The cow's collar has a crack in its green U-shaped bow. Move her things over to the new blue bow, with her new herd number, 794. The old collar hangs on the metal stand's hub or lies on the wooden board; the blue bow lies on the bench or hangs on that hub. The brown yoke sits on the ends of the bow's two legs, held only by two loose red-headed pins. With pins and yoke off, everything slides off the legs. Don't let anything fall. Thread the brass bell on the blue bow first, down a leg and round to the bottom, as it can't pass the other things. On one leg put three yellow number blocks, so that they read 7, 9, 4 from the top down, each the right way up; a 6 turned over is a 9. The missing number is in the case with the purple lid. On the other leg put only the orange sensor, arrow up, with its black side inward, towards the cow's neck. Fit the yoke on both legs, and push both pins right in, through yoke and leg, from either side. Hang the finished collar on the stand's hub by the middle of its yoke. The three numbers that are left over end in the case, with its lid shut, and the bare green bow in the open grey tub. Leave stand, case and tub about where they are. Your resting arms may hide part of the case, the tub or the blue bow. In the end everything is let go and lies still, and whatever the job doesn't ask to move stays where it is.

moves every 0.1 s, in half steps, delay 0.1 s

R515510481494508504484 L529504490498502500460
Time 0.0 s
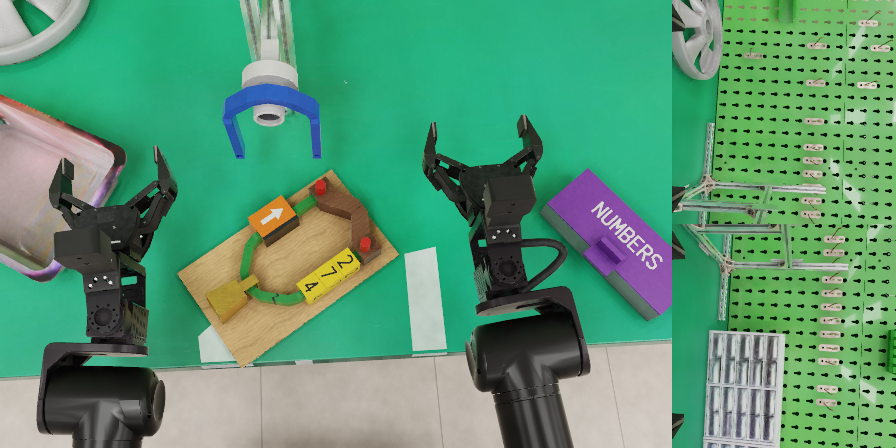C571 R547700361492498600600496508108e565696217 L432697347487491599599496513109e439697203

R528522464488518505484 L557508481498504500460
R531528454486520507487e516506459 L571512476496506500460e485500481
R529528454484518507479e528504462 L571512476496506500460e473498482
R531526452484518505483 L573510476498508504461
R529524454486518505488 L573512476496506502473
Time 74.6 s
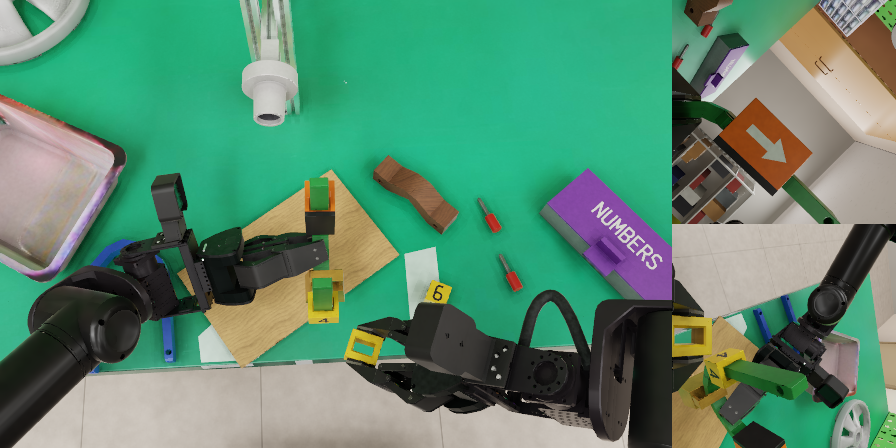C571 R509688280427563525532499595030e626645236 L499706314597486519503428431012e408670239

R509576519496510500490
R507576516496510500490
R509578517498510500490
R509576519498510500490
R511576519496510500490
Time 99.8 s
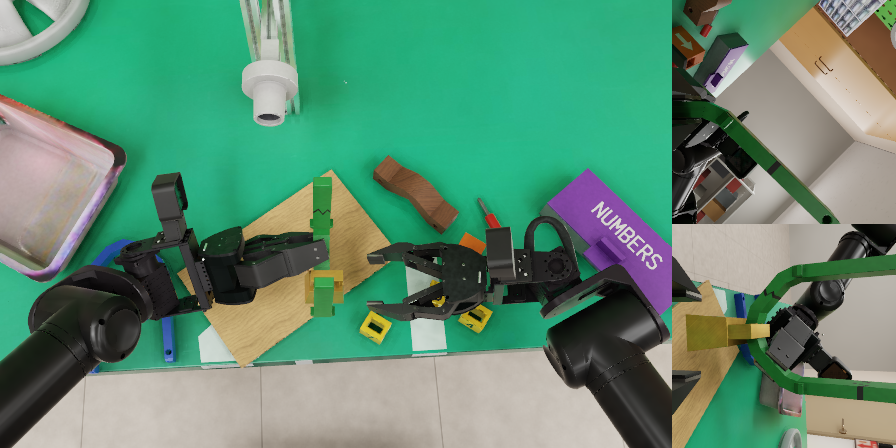C571 R511719306402519501501503600056e598683229 L499705315597486519503428431012e408670239

R486502495502494504500
R484502495502494506500
R486502495500496506500
R492500500
hold
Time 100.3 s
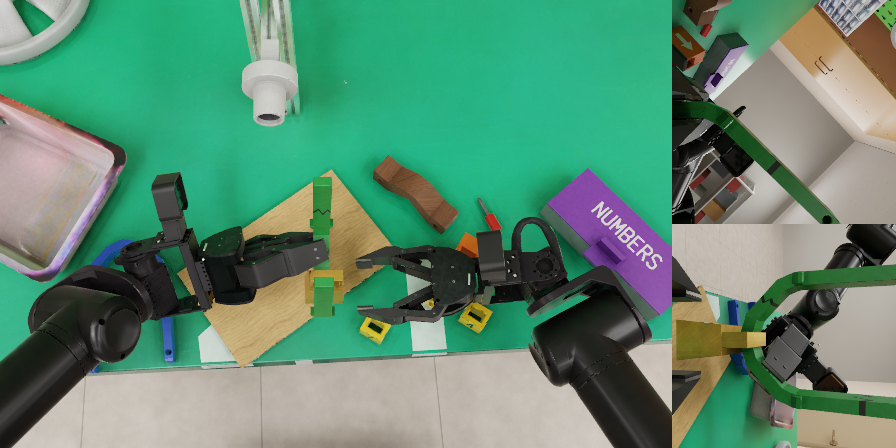C571 R508720305401515497497502600056e594685230 L499705315597486519503428431012e408670239

hold
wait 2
R470502500502498502500
R440506501504498506500
R440504499502498506500
R462504500
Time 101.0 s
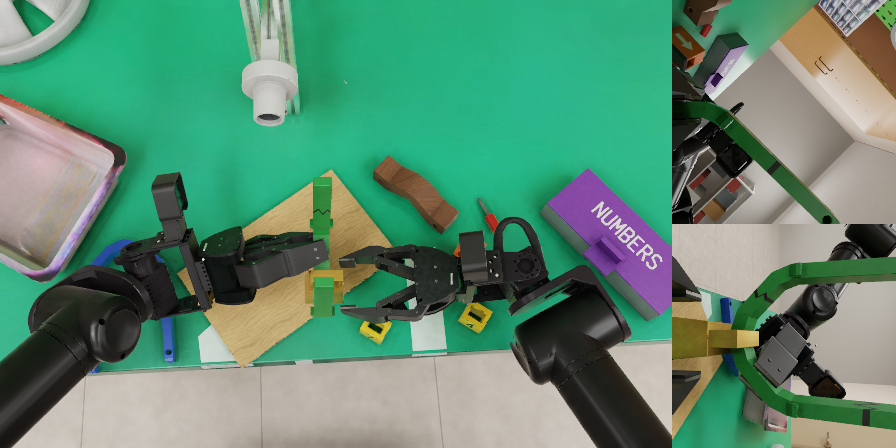C571 R501720305401512496496500600056e590686232 L499705315597486519503428431012e408670239

R478504503
R486502501500500500467
R494500500500500500467
R500502500500500500476
R500502500500500500488
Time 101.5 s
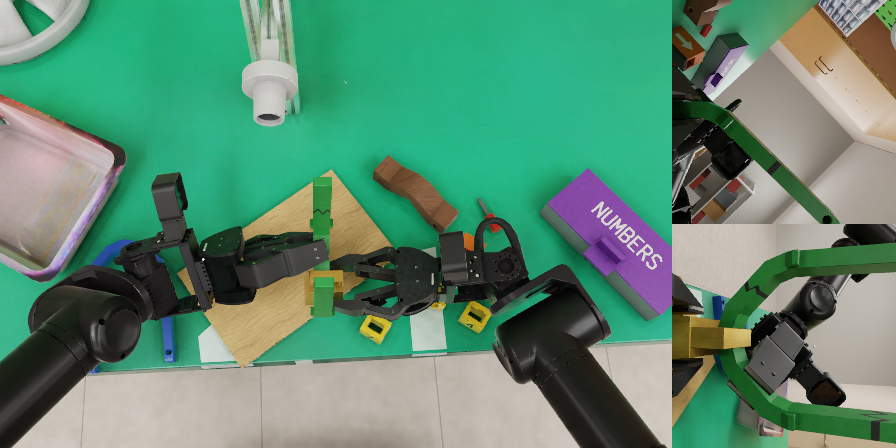C571 R497720305401511496496501600036e586687233 L499705315597486519503428431012e408670239

R500502500500500500488
R502502500500500500488
R499498490484500497490
R495494480468498496490
R496490472464498496490
R494490472464498496490
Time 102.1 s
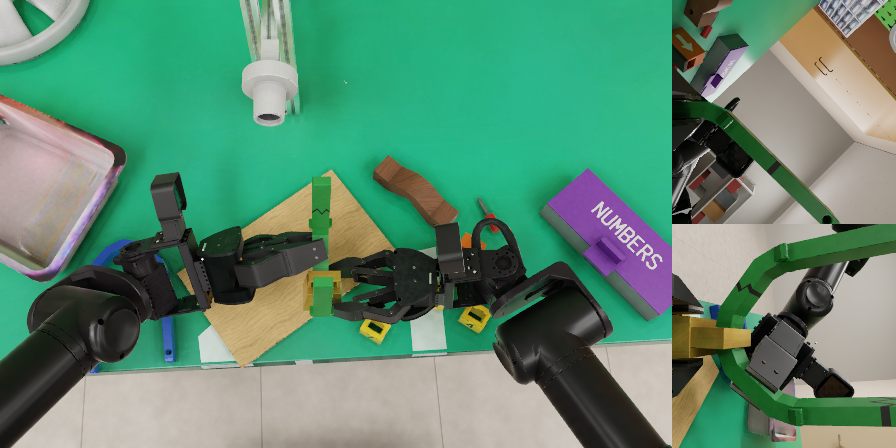C571 R496720303401512494496516599036e588686232 L499705315597486519504428431012e408670239

R497488474464498498490
R499484474464498498490
R501484476462498498490
R503484476464498498490
R503482478464498498490
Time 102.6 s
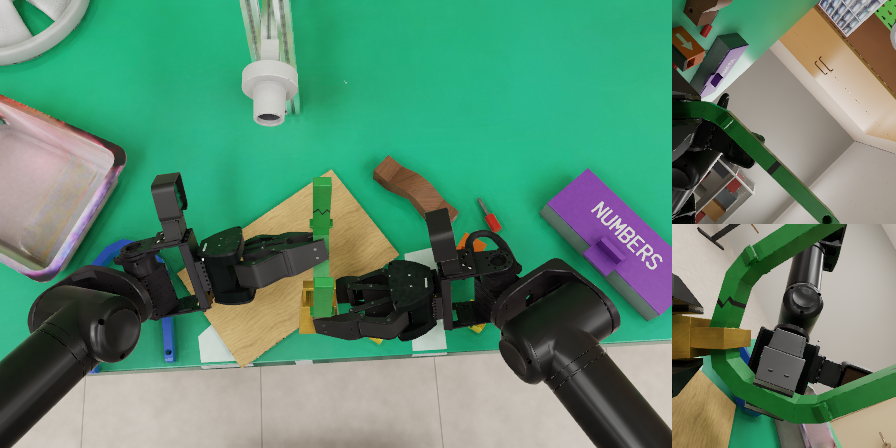C571 R495718296401511488495549587036e593685231 L499705315597486519503428431012e408670239

R505480478464498500490
R505472476466500500490
R506466472468500498490
R504464472470498498490
R505466474468498500490
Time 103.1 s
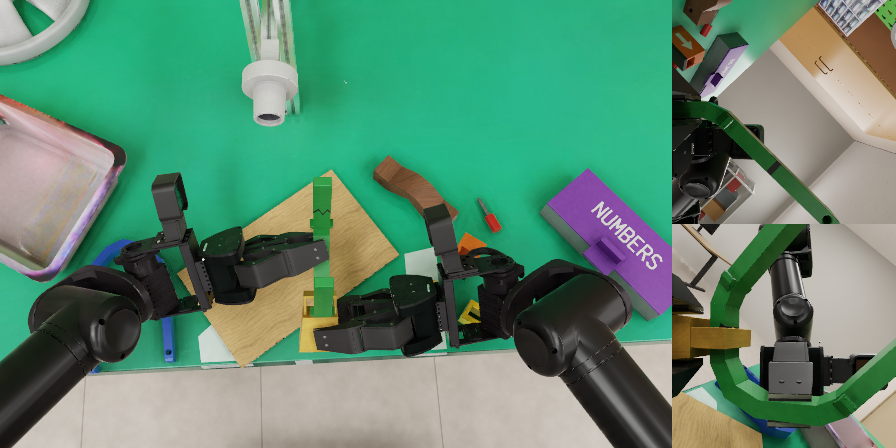C571 R495712289402508484495574567036e596683231 L500705314597486519503428431012e408670239

R503468480466498500490
R505470484464498500490
R503472488462498500490
R500472492462498500490e477508509
R500472494462498500490e477506511
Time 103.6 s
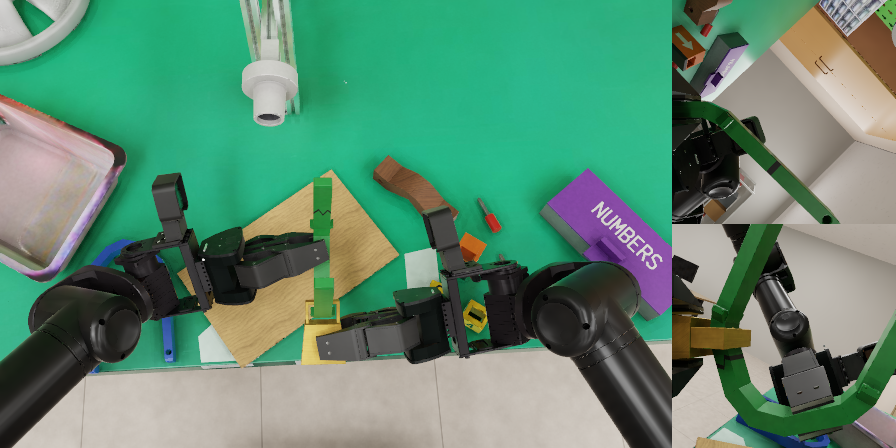C571 R497706284402503480495592539036e595683233 L500705314597486519503428431012e408670239

R498468494462500500490
R500466498462500500490
R502462498462500502490
R502444502472500502490e509484521
R502428504480500503490e533472522
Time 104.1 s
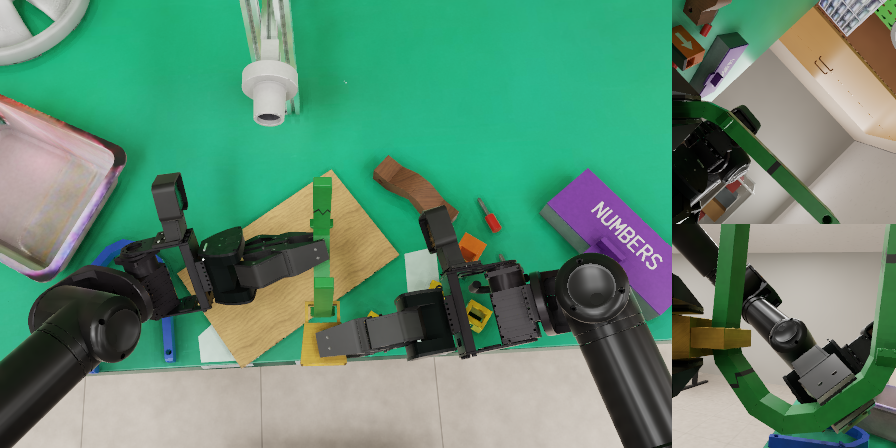C571 R496697282402497479496600506036e590683236 L499705315597486519503428431012e408670239

R508422506490498497490
R508414504
R506404504
R506404502e551452517
R506404500500500500490e549450519
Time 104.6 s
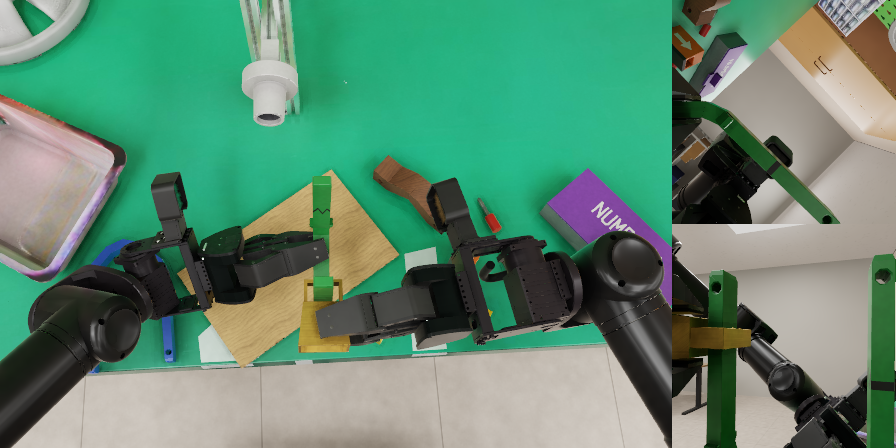C571 R497675283402495479495600498036e599676240 L499705315597486519503428431012e408670239

R508404500
R504444500
R502480500
hold
hold
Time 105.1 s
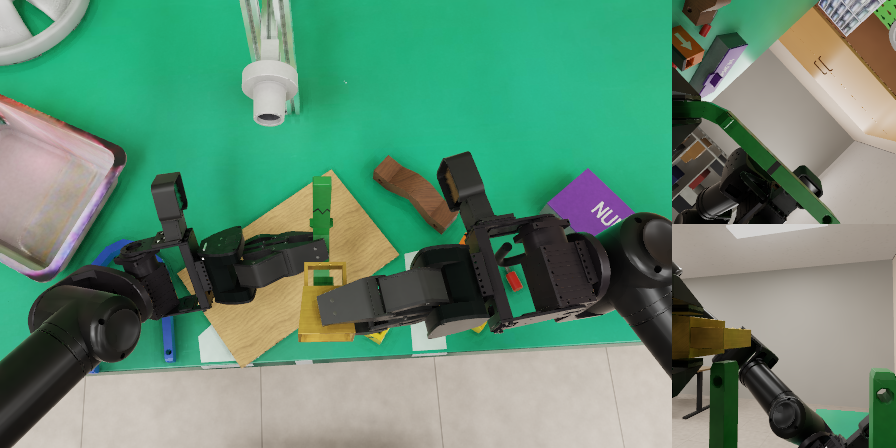C571 R498661283402495479496600498036e606669242 L499705315597486519503428431012e408670239

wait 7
L470506500496496500490
L440510501492490502490
L426514500490488501490
R518504503500500498490 L434514502482482503490
R538506506502500496490 L438514506474476505490
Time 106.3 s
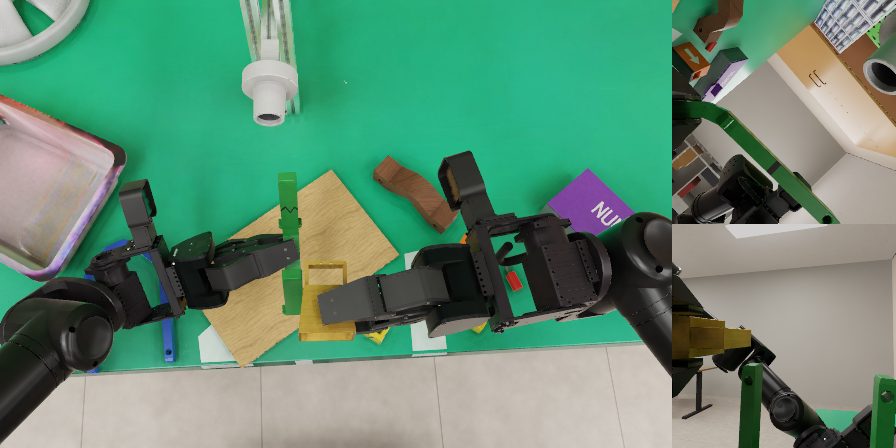C571 R498661283402495479496600498036e606669242 L489707315596489527509424436012e402668235

R547510511504500496490 L438512506472474504490
R547510513504500496490 L438512506474474505490
R545510513504500494490 L440514505474474505490
R545510511504500494490 L440514505472474504490
R528506508 L442512505472474504490
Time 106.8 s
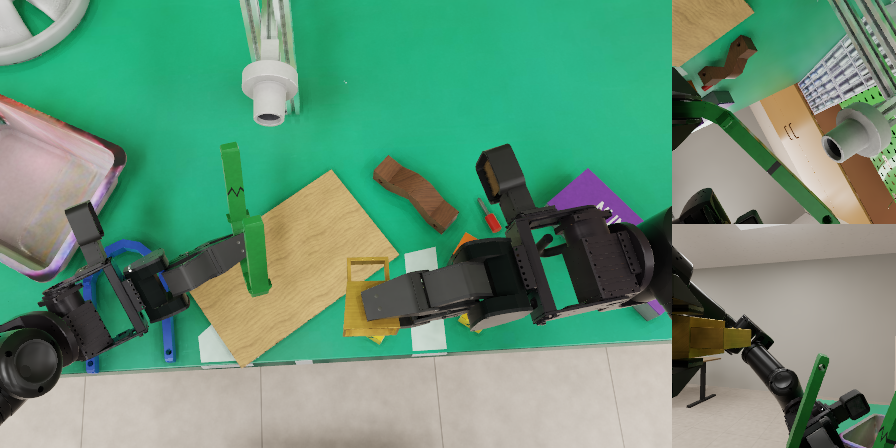C571 R509663285402499478499600501036e610665242 L473711318586503550526412461012e392663225

R510504505 L442510505474474505490
Re508486504 L444508505474474505490
Re508486504 L444506507474474505490
R502504500 L446504507474474505490e480482469
L445504509474472505490e482482471
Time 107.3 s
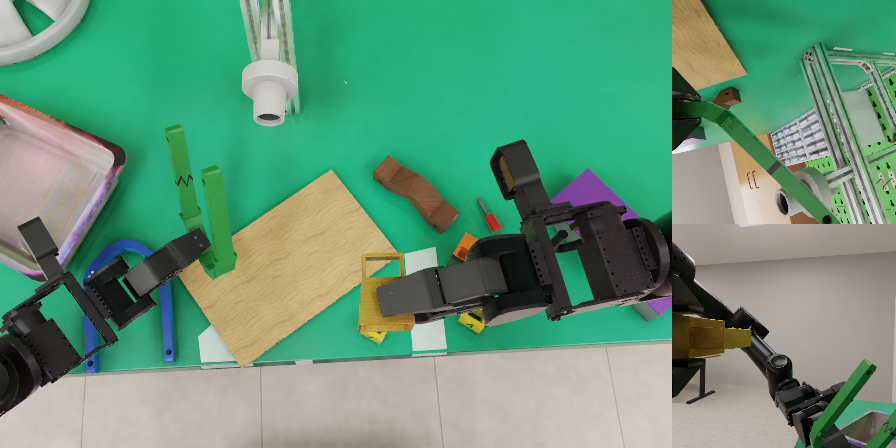C571 R512663286402500478500600502036e612663242 L458715320572522566536407492012e385657218

L448504507474472503490
L450504505474474505490
L450502507474474505490
Re508486504 L449498509474474505490
Re510484505 L449498509474474505490
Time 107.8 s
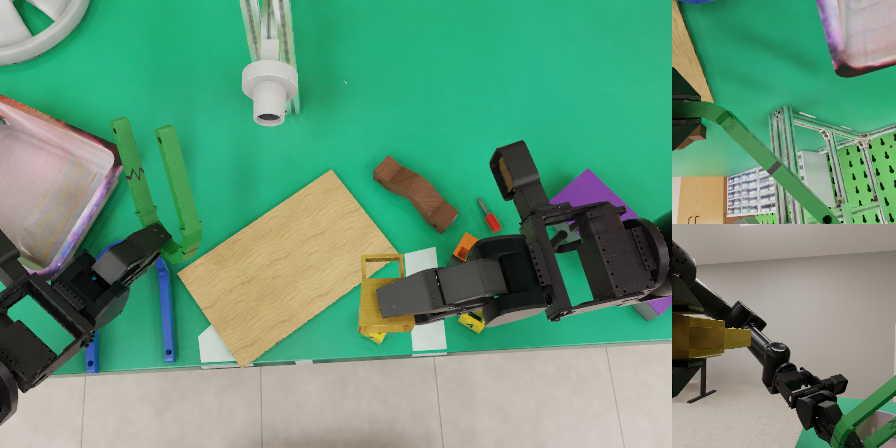C571 R512663286402500478499600502036e612663242 L444717323552543574538411525012e381652213

L451498511474474505490
L451498511476474505490
L453494513476474505490
L453492511474472505490
L453490513476472505490
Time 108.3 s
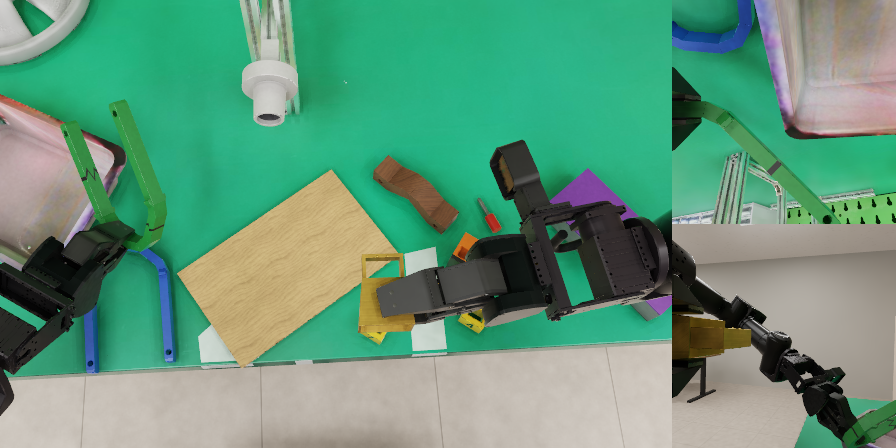C571 R512663286402500478500600502036e613661243 L431719324532564570532423556012e379648212

L453490515476474505490
Re506486504 L455492515476474505490
Re508486504 L455492517476474505490
L455492515476472505490
L455490517476472505490e519526525
